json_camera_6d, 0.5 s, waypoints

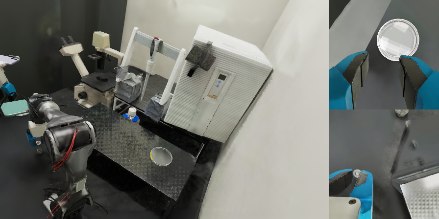R -555 145 822, -51 48 71, 72 -22 66, 16. L -798 -57 946, -27 59 77, 96 24 15, 45. Camera 782, 27 -79 -54
{"right": {"position": [-0.555, 0.145, 0.822], "rotation": [-0.479, -0.846, 0.234, 0.717, -0.223, 0.661], "gripper": 0.016}, "left": {"position": [-0.798, -0.057, 0.946], "rotation": [0.097, -0.773, 0.626, 0.959, 0.240, 0.148], "gripper": 0.045}}

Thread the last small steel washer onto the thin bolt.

{"right": {"position": [-0.555, 0.150, 0.821], "rotation": [-0.558, -0.749, 0.357, 0.714, -0.214, 0.667], "gripper": 0.002}, "left": {"position": [-0.799, -0.058, 0.946], "rotation": [0.095, -0.774, 0.626, 0.958, 0.241, 0.153], "gripper": 0.044}}
